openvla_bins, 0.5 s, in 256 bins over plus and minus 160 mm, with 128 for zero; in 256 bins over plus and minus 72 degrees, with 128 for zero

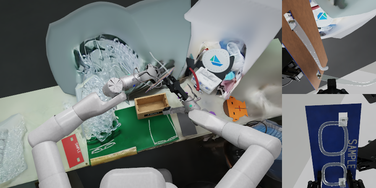R 129 -75 958, -66 -75 -9, -39 44 -81, 46. L 92 -108 913, 81 -32 50, -40 -92 5, 0. Camera 1133, -1 -44 -90

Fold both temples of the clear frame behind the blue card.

128 128 128 128 128 128 2 140 115 117 128 128 128 0
